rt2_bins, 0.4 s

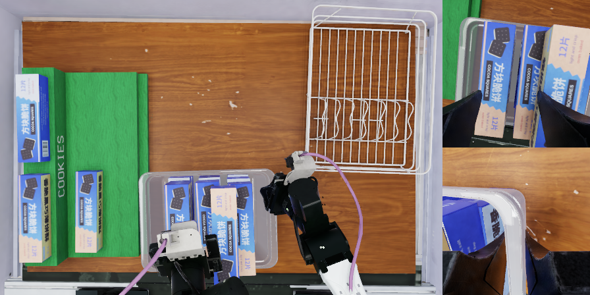R 335 -112 101, 44 38 -81, 3 -91 -41, 17. L 257 69 280, 65 12 -75, 16 -99 -3, 67. Camera 452 8 971, -2 0 -100, 2 -100 0

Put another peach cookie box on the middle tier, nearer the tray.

0 128 128 128 128 128 128 255 127 92 133 121 131 114 53
